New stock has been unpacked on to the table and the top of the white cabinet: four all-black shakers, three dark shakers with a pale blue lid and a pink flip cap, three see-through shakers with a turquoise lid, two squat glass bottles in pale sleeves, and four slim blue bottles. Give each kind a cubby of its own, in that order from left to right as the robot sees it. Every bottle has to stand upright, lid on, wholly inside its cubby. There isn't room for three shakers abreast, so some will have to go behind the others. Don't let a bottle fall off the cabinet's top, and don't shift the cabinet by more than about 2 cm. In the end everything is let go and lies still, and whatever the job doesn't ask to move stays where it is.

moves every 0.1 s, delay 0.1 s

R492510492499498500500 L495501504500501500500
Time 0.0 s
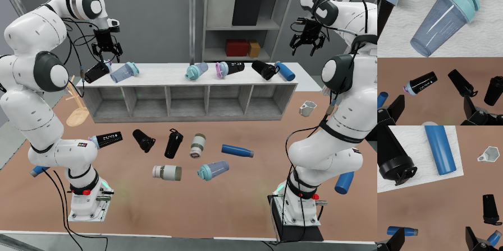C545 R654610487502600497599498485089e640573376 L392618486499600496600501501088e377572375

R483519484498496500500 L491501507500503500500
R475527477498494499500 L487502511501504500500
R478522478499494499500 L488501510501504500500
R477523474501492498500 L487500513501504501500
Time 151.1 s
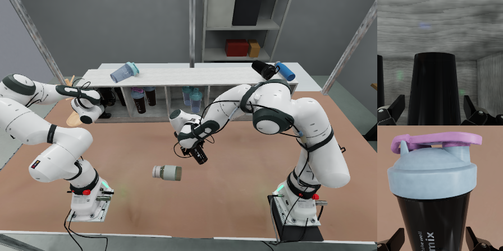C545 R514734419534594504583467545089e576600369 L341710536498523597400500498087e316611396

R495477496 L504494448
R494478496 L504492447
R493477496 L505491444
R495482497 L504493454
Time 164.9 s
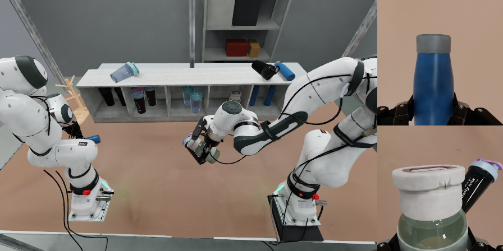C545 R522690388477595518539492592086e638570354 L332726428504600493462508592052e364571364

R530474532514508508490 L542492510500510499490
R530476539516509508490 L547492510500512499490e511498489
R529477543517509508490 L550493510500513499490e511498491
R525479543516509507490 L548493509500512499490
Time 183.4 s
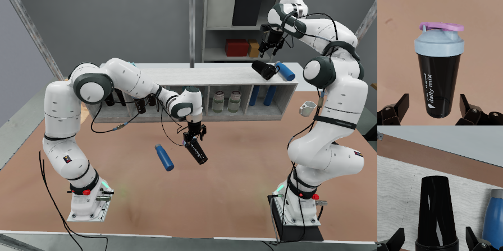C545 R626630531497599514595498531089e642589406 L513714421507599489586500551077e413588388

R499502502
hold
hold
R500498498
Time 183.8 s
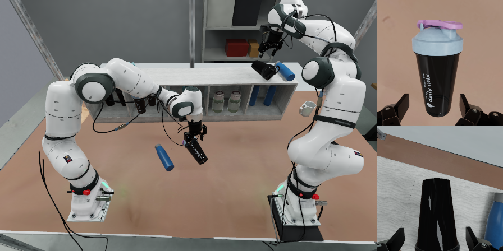C545 R626631533495599513595500532089e642591408 L513715421507599487586500550077e414588389

R500499498
R501500498
R501500498
R501500498
R501500498
R501500498
R501500498
R500515500 L500514498500500500511
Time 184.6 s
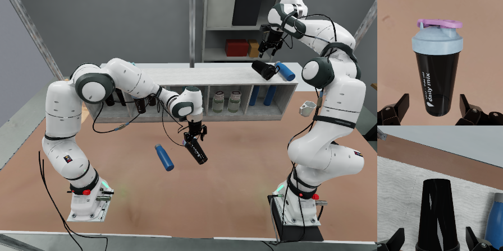C545 R625631533495599513595500532089e642591408 L513715421507599487587500550077e414589390

R499530501 L502529497501500500511
R499529502 L503529497501500500511
R499533503 L505536497
R499531503 L505537499
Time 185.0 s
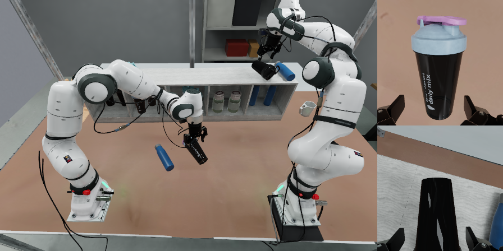C545 R625637533495599512595501533089e643591408 L513719420507599485587501550088e415590391

R498529503 L505536500
R499521501 L504527502503500500500
R499517501 L504524503504500500500
R499514501503501499500 L504520505504500500500
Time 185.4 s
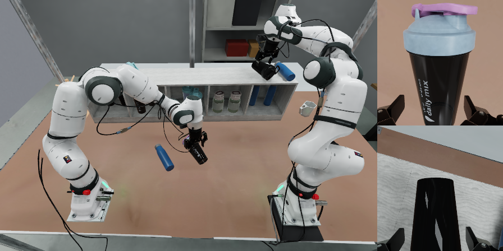C545 R625646534495599511594501533089e644591408 L514728418507598484586502550088e418594393

R499513502503501499500 L505519506505500500500
R500512501 L505518506505500500500
R500511501 L505517506505500500500
R501510501 L505517506504500500500
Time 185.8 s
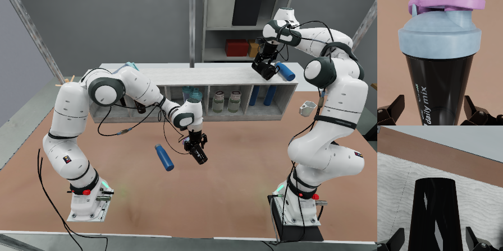C545 R624649534495599512594501533089e644591408 L514732417507598484586502550088e420596394

R500510502 L505516506504500500500
R500510502 L505517506505500500500
R500508502 L505515506505500500500
R501505502 L505512506505500500500
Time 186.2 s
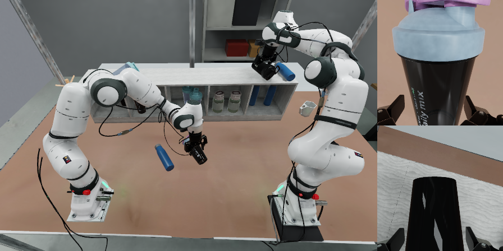C545 R624652534495599512594501533089e644591407 L514734417507598483587502550088e421597395

R501502502 L504509506504500500500
R501500502 L504507507504500500500
R501500502 L504506507504500500500
L504506505504499500500
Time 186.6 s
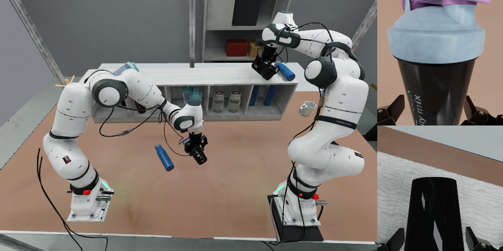C545 R624653535495599512594501533089e644590407 L514736417507599485587502549088e422598395

L503504502
L502503501
hold
hold
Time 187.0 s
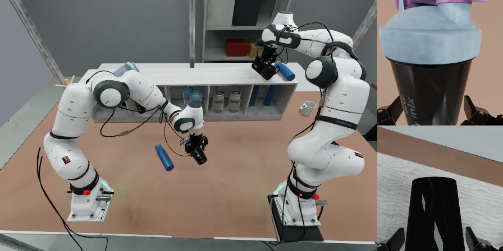C545 R624653535495599514595500533089e644590406 L515737418507599487587500550088e423599395

L499499501
hold
hold
hold
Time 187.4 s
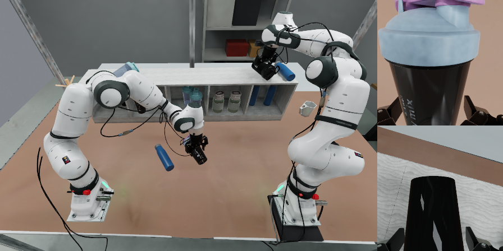C545 R625653535496599514595499532089e644589406 L515737419507599488587500550088e423599395

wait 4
R499500501500500500460 L499499499500500500460
R499500501500500500460 L499499499500500500460
R499500501500500500460 L499499499500500500460
R499501501500500501460 L499499499500500500460
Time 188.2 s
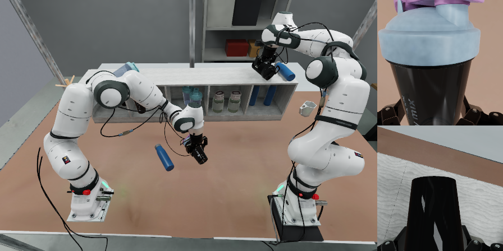C545 R625653535496599514595499532078e644589406 L515737419507599488587500550077e423599395

R500500501500500501460 L499499499500500500460
R500500501500500501460 L499499499500500500460
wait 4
R499491501 L499491499
R499481501 L499484499
R498466500500498501490 L499471499
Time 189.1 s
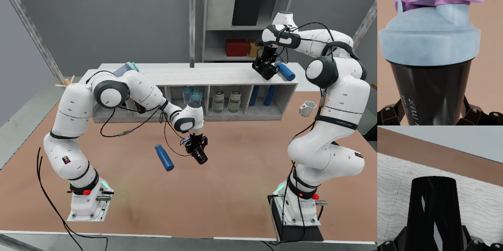C545 R625653535496599514595499532077e644589406 L516737418507599488587500550077e423598395

R497453498499496501490 L498458500
R488455487498490502490 L490453499503498499490
R479463478497485503490 L483452498506496498490
R475475474497483503490 L477459496508496497490
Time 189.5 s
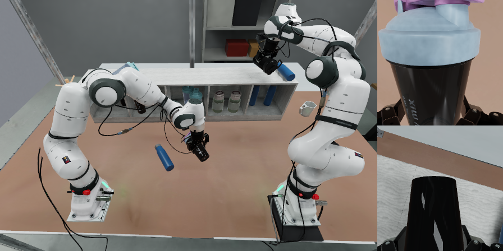C545 R623642534495599514594500535077e644589406 L517729419509599490586497551077e420595392

R471484467496482503490 L469465494510496497490
R469489461496482503490 L463470493511497496490
R468492456496482502490 L459473493512497496490
R477495461497486501490 L466478495509498497490
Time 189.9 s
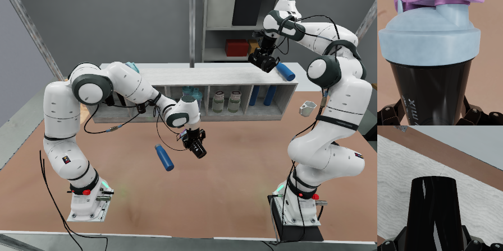C545 R613637528489599511587504550077e643587404 L511720418513599499584489553077e413586385

R478498459497486500490 L464478497509498497490
R476501458497485500490 L463477499510498497490
R472503456497484501490 L459475500511498496490
R479502464498488500490 L466478500509499497490
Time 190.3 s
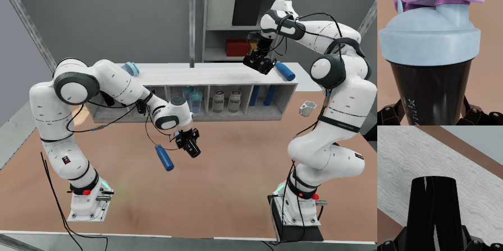C545 R605637519486599507579507561077e642584399 L502716417516598508583482553077e405579378

R479504465498487500490 L465477501510500497490
R477505465499486501490 L464476503511500497490
R472507462499484502490e486484471 L461475504511500497490
R480505469500488501490 L468478503509500497490
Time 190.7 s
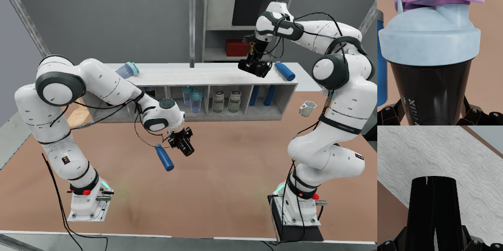C545 R596639511484599502570510570077e640581394 L493712417519597517582475551077e398575372

R480506468500487500490 L467477505509501498490
R478507467500486500490 L467477508510502498490
R473509465500484501490 L465476512511503498490
R479506472500488501490 L471479511509502498490
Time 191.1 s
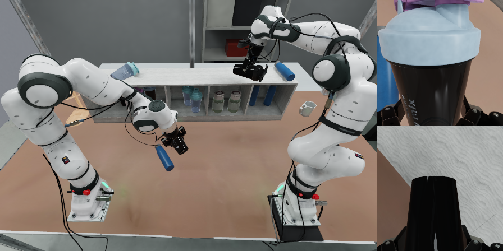C545 R588643502483599498561511579077e637578390 L484708418520595525583470547077e391572366

R478508471501487501490 L471479515510503499490
R476509470500486501490 L471479519511504500490
R472512466500484501490 L470478522512505500490
R478508472500487501490 L477480518509504500490
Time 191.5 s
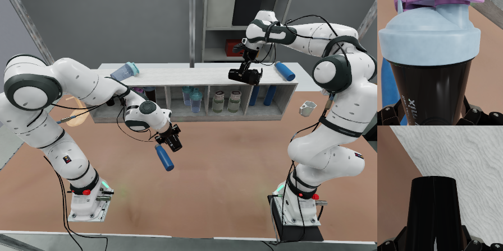C545 R580647495483598495550513586077e635577387 L476705422521592533585466540077e385571362

R477509472501486501490 L478481520509504501490
R476510471501485501490 L479482523510506502490
R472513468500483501490 L478482527511507503490
R479510473500487501490 L482484523509505502490
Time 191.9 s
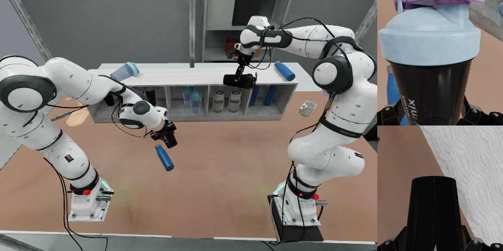C545 R572651488484598492537514592077e633576385 L470703427521590539588465532077e382570359

R478511473500487501490 L483485523509504503490
R477512472501485502490 L484485524510505504490
R474515469501483502490 L484485528511506505490
R480511474501487501490 L488485524509504504490
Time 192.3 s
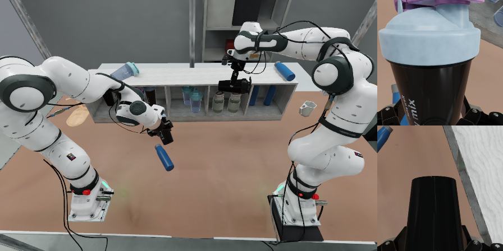C545 R564657481485598488524515596077e632576385 L465702433519587544591467524077e381570358

R479512473501487501490 L490484527509504505490
R479513473501485501490 L491484529510505506490
R475516470501483501490 L489484534511506507490
R481512476501486501490 L492485530510503506490
